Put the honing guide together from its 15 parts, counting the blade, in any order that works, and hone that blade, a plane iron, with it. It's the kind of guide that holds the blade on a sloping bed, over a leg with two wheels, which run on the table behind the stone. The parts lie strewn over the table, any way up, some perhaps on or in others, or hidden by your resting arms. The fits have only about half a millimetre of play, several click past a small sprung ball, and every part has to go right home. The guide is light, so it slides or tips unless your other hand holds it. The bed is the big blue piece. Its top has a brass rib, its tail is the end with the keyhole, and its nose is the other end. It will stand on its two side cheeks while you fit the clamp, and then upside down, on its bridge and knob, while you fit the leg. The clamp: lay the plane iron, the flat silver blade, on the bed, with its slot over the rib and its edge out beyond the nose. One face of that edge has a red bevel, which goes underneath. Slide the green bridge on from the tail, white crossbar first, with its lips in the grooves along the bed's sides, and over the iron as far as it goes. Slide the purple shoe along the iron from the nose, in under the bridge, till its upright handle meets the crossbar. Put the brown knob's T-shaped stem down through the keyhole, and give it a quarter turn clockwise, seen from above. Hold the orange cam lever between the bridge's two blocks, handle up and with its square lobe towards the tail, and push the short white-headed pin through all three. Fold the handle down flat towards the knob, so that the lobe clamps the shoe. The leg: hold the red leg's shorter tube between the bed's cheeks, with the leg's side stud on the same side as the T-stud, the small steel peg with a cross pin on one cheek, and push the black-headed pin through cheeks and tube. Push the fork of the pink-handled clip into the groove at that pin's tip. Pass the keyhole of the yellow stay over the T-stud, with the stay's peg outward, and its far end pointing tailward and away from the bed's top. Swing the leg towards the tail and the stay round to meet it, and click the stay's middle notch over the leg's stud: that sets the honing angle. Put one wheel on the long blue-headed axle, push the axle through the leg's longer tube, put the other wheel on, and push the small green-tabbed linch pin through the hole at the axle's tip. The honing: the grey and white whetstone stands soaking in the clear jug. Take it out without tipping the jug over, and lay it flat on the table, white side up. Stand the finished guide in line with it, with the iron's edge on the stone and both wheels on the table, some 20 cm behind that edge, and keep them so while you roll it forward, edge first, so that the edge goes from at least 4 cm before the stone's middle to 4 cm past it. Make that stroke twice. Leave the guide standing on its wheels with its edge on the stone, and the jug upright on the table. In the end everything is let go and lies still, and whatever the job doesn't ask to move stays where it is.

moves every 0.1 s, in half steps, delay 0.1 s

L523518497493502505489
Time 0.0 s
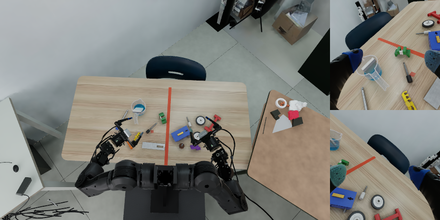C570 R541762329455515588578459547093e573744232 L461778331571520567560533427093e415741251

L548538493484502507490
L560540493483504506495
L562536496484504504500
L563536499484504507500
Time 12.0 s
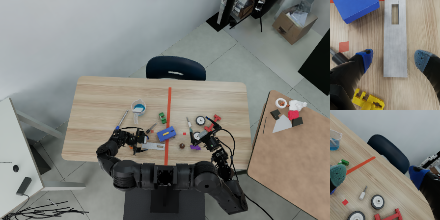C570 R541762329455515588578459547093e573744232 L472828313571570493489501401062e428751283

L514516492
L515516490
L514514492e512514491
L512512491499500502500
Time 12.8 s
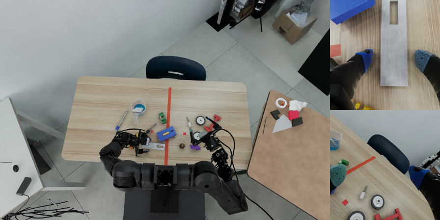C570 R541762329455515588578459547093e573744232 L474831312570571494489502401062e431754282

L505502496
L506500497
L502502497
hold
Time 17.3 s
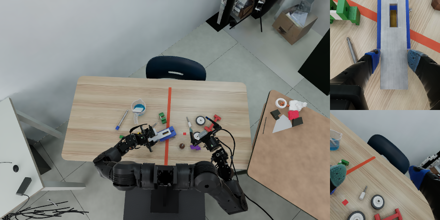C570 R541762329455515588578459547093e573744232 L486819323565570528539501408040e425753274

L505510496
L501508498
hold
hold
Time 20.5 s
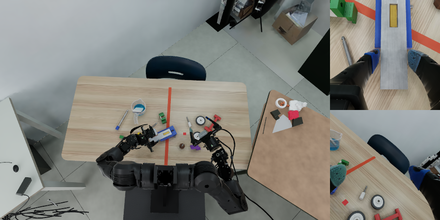C570 R541762329455515588578459547093e573744232 L486823324566570528540498408047e428755275

L500496504
L500496504
L500496504
L500496504
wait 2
L483484493
L469470482
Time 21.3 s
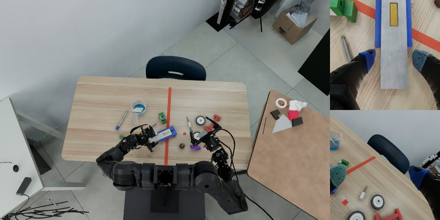C570 R541762329455515588578459547093e573744232 L486823324566569527540498408055e427754275

L455466479
L447470476
L464482486
L481496493
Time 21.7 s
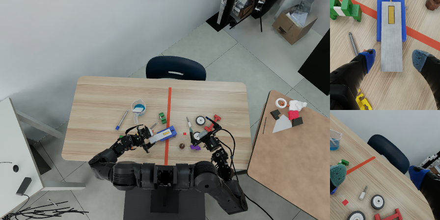C570 R541762329455515588578459547093e573744232 L480816321567569528540498408055e421749272

L494502494
L498502496
L498502496
L496502495
L498502496
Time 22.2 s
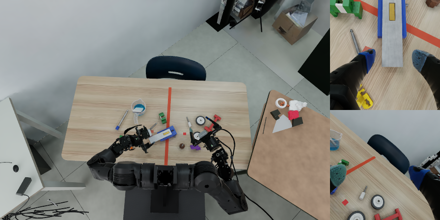C570 R541762329455515588578459547093e573744232 L479815321567569528540498409055e420748271

hold
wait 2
R501502503e499502502
R500508507497504505500e497508505
R502520513495510513500e492514509
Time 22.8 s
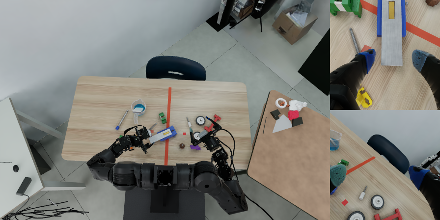C570 R541762329455515588578460547093e573745232 L479816320566569528540498409055e420748271

R502532520492514518500e489522515
R498542527487516523500e485530522
R491550532485518526500e483536529
R480558535482518527500e482538536
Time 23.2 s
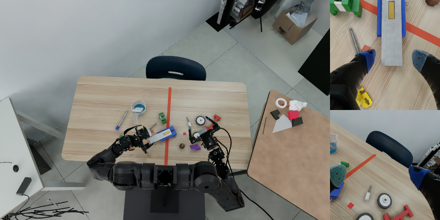C570 R541769333462516591587473541093e571749235 L479816320566569528540498409055e420748271

R466568536479516529500e478540543
R450574536476514530500e476542551
R432578535471510527500e473540558
R418578531471504522500e474536566
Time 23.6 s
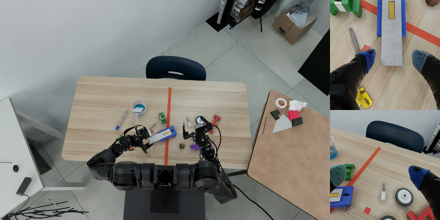C570 R534783340469525592594498533093e567756244 L479816320566569528540498409055e420748271

R408572528471500518500e472532572
R402572522468496512500e470526575
R399564518469492505500e469520579
R405558512473490498500e470512580
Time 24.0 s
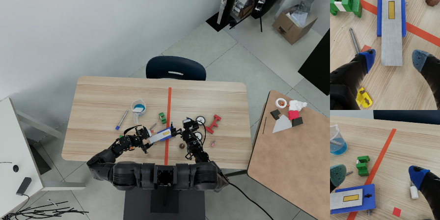C570 R517799344466542584594515530093e562762257 L479816320566569528540498409055e420748271

R414552508474490492500e471506578
R430548506477490487500e472498576
R444540509482490483500e474494573
R462534510487492479500e475490567
